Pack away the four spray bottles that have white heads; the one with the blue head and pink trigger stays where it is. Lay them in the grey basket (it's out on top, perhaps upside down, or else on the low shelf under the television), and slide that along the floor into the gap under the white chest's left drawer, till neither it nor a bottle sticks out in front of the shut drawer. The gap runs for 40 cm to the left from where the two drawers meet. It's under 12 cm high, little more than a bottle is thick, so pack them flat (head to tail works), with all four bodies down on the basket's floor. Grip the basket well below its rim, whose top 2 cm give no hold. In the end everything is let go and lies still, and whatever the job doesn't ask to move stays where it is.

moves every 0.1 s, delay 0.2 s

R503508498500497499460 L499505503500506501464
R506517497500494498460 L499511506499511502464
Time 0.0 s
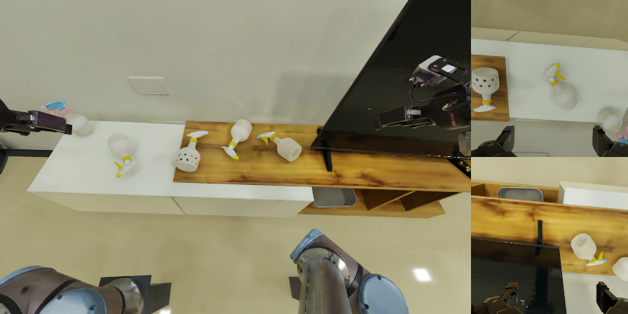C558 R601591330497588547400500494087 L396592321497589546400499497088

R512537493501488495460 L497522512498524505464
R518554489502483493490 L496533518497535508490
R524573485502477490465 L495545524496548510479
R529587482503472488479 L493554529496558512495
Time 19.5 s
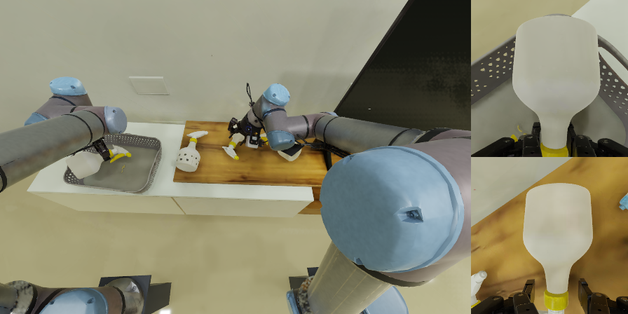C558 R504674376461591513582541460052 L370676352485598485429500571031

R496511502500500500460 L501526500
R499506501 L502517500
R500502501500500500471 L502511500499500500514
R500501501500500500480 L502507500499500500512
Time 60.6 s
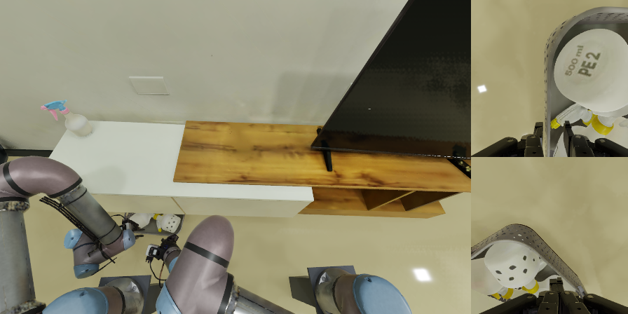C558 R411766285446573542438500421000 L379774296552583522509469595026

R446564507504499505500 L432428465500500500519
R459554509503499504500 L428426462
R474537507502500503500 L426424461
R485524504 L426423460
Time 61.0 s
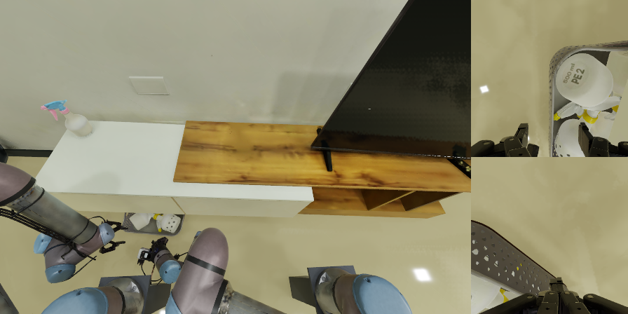C558 R395783286442568544439500421000 L363758289552583522509469595060

R492513502 L428426462
R497507500 L431428463
R499504500 L442440469
R500502500 L452450474
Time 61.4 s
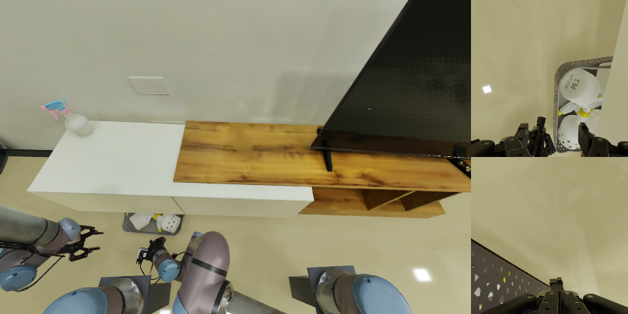C558 R391788287441567545439500421000 L344738279552583522509469595060

L468466482
L480479488
L489489493
L495495496
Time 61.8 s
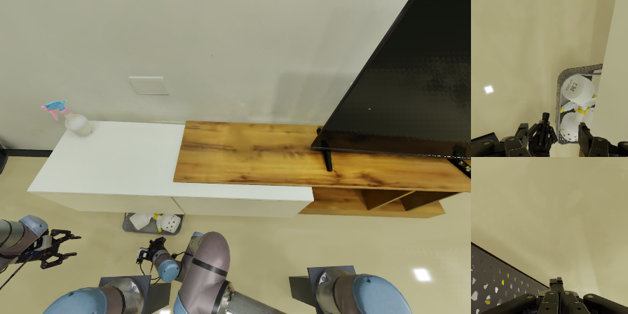C558 R391788287441567545439500421000 L335729274552582522509469595060

L497498498
hold
hold
hold
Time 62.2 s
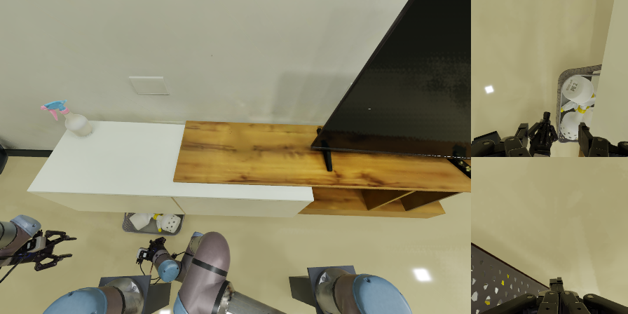C558 R391789287441567545439500421000 L334728273552583522509469595060

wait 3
R499498508501502501500
R500497516502504501500
R500496526503507503500
R502497535503510504500
R504500541504513505500
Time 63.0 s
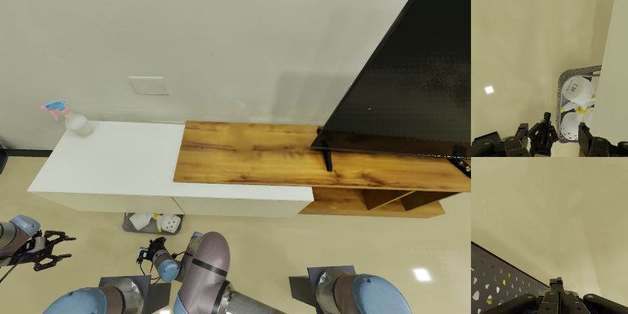C558 R391787289441566547438500422000 L334728273552583522509469595060

R504500545504515506500
R504501547504516506500
R504502549505517506500
R505502549505518506500
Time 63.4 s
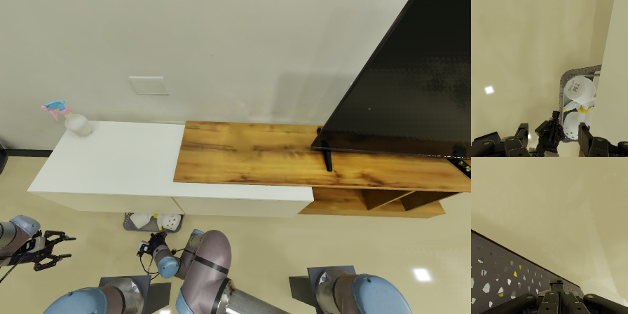C558 R391787298444562555430499429000 L334728273552583522509469595060

R505502550505519507500
R505502550505519507500
R505502550505519507500
R505502550505519507500
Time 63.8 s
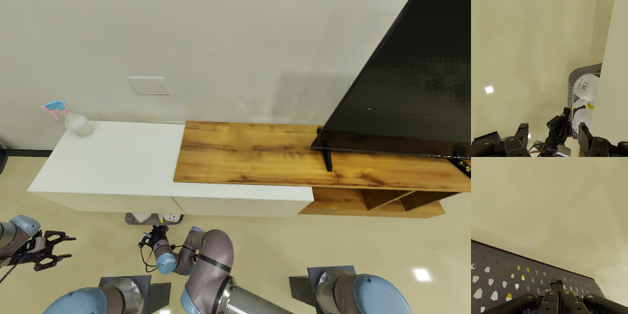C558 R391787310449556565420498440000 L334728273552583522509469595060

R505502550505519507500
R505502546504518507500
R505502542504516506500
R504502530503512504500
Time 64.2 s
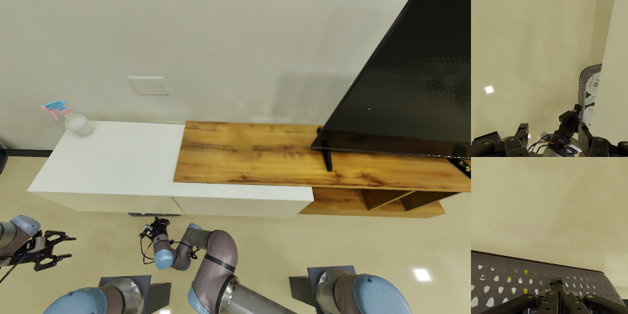C558 R392787323458550576411494455000 L334728273552583522509469595060

R504502519502508503500
R505500502499502500500
R507499488497497499500
R511495469494491496500
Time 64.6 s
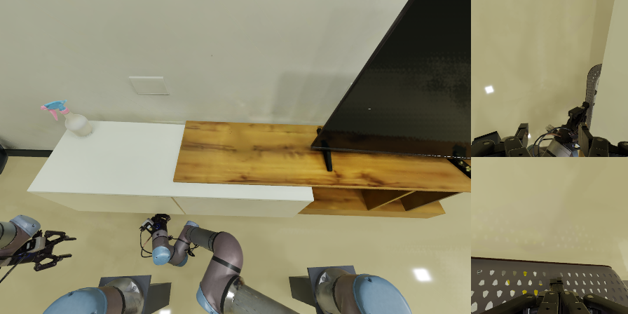C558 R392787329462547580408493461000 L334728273552583522509469595060

R511488455491486495500
R516483443489483493500
R519479435488481492500
R524472435488481492500
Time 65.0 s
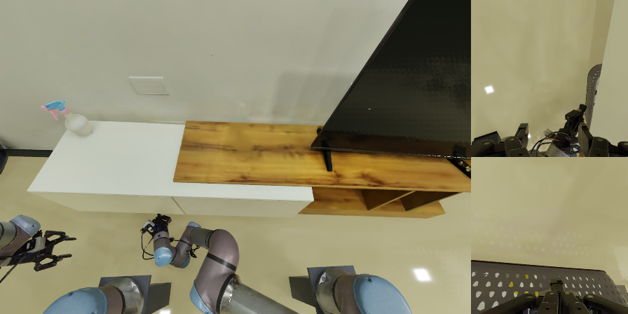C558 R395786321458553574411494455000 L334728273552583522509469595060

R527466437489481491500
R533455443490483491540
R538447448491484490540
R544436453492485490540
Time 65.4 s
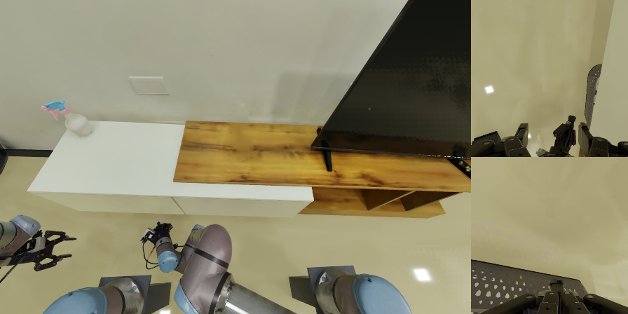C558 R401778305452564560420495440000 L334728273552583522509469595060

R548428456493486490540
R549426461494487490540
R548427464495489490533
R541438471496491492520
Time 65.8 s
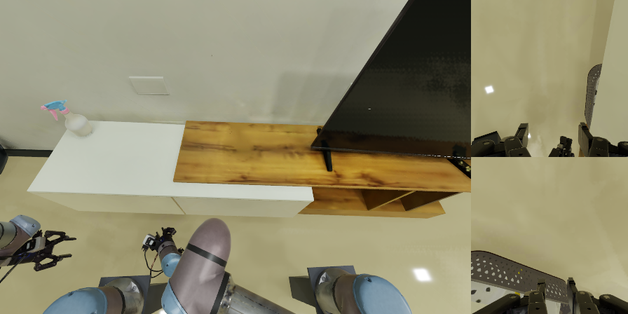C558 R410764295451571551426497432040 L334728273552583522509469595060

R534449476497492493520
R523466484497495495510
R514479490498497497500
R508489495
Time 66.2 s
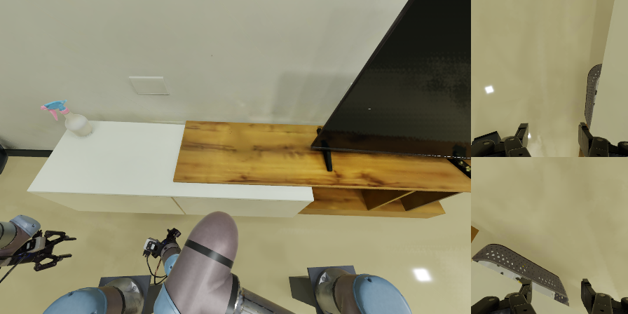C558 R420749288452576545432500427060 L334728273552583522509469595060

R504495498
R502498499
hold
hold
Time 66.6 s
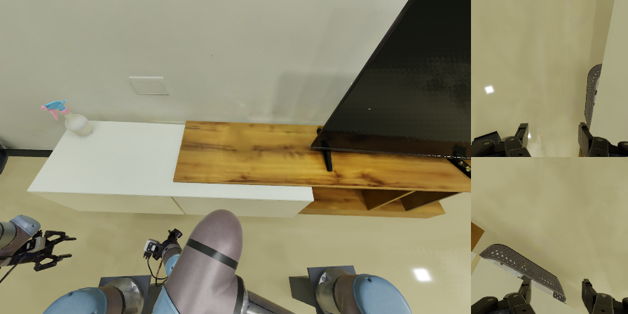C558 R422747287453577543433500426060 L334728273552583522509469595060

hold
hold
hold
hold
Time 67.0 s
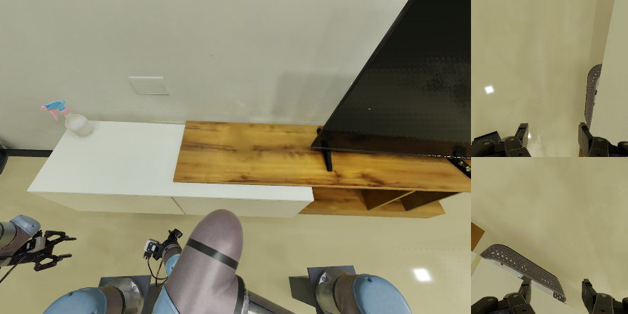C558 R422747287453577543433500426060 L334728273552583522509469595060

hold
hold
hold
hold
